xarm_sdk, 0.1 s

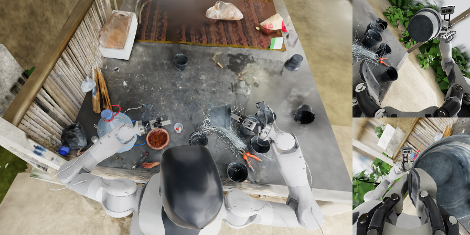R 405 -224 647, 45 89 -2, 52 -28 -81, 4. L 407 82 540, 36 -93 8, -57 -15 81, 116. Camera -42 29 1415, 47 2 -88, 9 -100 2
right.set_servo_cartesian([404.8, -223.5, 646.5, -91.2, -35.9, -26.1])
right.set_gripper_position(24)
left.set_servo_cartesian([407.3, 81.5, 539.8, 84.5, -35.6, 24.4])
left.set_gripper_position(781)

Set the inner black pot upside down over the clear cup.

right.set_servo_cartesian([402.3, -194.9, 644.5, -86.7, -34.7, -27.8])
right.set_gripper_position(0)
left.set_servo_cartesian([411.8, 62.3, 547.5, 80.0, -31.8, 29.5])
left.set_gripper_position(826)
